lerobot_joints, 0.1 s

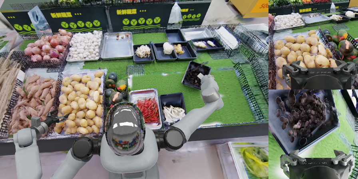R joints -154 -37 63 41 66 -17 -12, 606 -789 84, 47 -48 -74, 38 -64 66, 102. L joints 142 -53 -113 -121 -53 35 51, 297 474 285, 76 -29 -58, -35 -94 1, 102. Camera -145 -23 1237, 53 -3 -85, -7 -100 -1
{"right_j1.pos": -153.6, "right_j2.pos": -36.6, "right_j3.pos": 62.6, "right_j4.pos": 41.4, "right_j5.pos": 66.3, "right_j6.pos": -17.0, "right_j7.pos": -12.3, "right_grip.pos": 100, "left_j1.pos": 142.5, "left_j2.pos": -53.4, "left_j3.pos": -113.5, "left_j4.pos": -120.7, "left_j5.pos": -52.9, "left_j6.pos": 34.8, "left_j7.pos": 51.4, "left_grip.pos": 100}

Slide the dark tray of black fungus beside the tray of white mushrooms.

{"right_j1.pos": -155.1, "right_j2.pos": -36.9, "right_j3.pos": 63.8, "right_j4.pos": 39.5, "right_j5.pos": 68.1, "right_j6.pos": -17.2, "right_j7.pos": -11.5, "right_grip.pos": 100, "left_j1.pos": 142.5, "left_j2.pos": -53.4, "left_j3.pos": -113.5, "left_j4.pos": -120.7, "left_j5.pos": -52.9, "left_j6.pos": 34.8, "left_j7.pos": 51.4, "left_grip.pos": 100}
